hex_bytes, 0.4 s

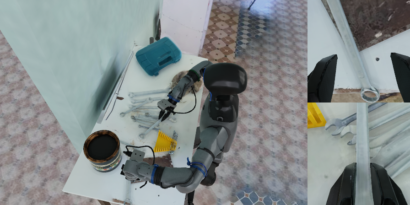R 36 964 640, -51 71 -49, -69 0 72, 14. L -88 912 323, -5 98 20, 95 11 -29, 54. Camera 980, 0 79 61, 100 0 0

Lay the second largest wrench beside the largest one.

8A77FF752805874806FFF800800800800800800559
